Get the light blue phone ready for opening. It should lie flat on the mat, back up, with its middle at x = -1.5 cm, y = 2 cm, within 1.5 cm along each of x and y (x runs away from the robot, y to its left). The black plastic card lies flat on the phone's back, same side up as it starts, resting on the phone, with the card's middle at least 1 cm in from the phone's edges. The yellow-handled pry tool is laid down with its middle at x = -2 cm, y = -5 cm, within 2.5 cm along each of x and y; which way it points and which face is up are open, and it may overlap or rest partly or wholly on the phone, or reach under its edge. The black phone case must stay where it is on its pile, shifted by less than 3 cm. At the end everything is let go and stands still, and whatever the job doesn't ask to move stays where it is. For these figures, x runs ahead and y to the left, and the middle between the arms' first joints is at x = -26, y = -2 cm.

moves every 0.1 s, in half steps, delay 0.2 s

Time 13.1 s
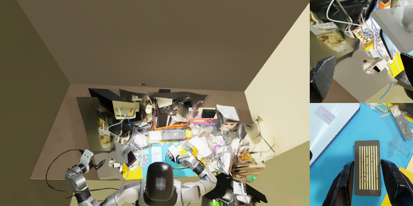C557 R527802339463582543576501565034e573759291 L422744320544559567586493450083e428731255

R410498505497558498490
R425510504495560493490
R446516502495550493490
R462516499497538494504
R478520499499520493500
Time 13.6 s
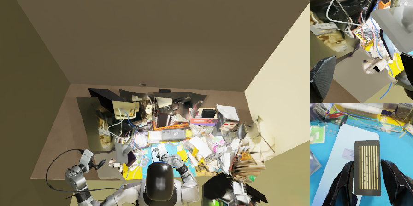C557 R508799341480581555595502531034e551771293 L422744320544559567586493450083e428731255

R475522495500506496490
R483522493
R483518490500496500504
R484512491499496502514
R489508491498496499512
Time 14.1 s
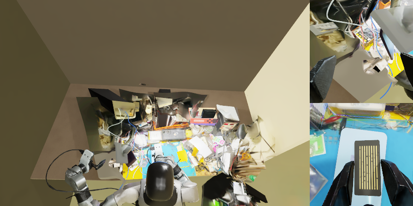C557 R505803342491582556599499517034e543772292 L422744320544559567586493450083e428731255

R489504491498494499508
R489502491
R488500493
R490500494
R490500494
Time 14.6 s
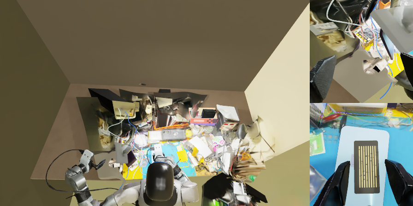C557 R505804342491582556599499517045e543772292 L422744320544559567586493450083e428731255

R491500495
R495500497
hold
hold
hold
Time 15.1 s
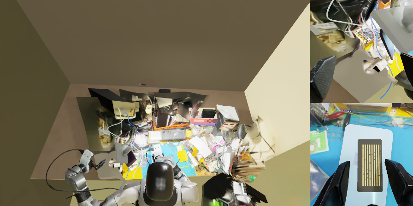C557 R504804341490582556598499519045e543772292 L422744320544559567586493450083e428731255

hold
R504482497
R507466495
R523464488500482500500
R533474482498462499500
R549486475497442496491
R551490467497432498491
R558492462495426497490
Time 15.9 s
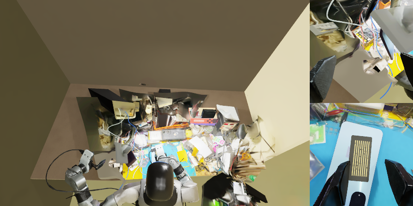C557 R509800339484583553595497532043e548771293 L422744320544559567586493450083e428731255

R559492460495426497494
R562494464497426498492e623406502
R562496464497428498494e614390493
R556496465498426499495
R550498464497424501500
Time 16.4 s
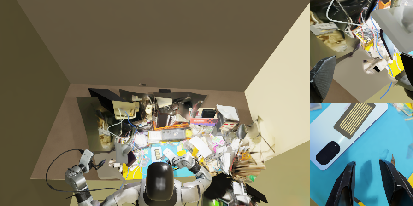C557 R524800331463587533563498577028e572759294 L422744320544559567586493450083e428731255

R558502466498424499500
R566506468499424497500
R571508476500432496500
R565506479502438497500
R552504485503456495500
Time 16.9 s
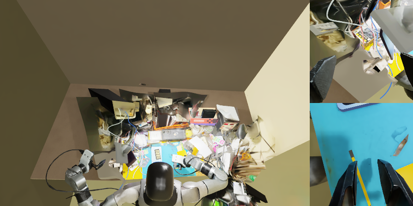C557 R537801322452588504513502599025e585740290 L422744320544559567586493450083e428731255

R542502494503470495500
R527500501502486497500
R521498507504496497500
R515496511
R514496512504504497500
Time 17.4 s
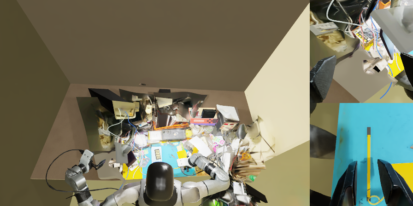C557 R544802317453588489484503599025e586737288 L422744320544559567586493450083e428731255

R515496513505504496500
R514496512505504496500
R510496510
R505496507
R503498504
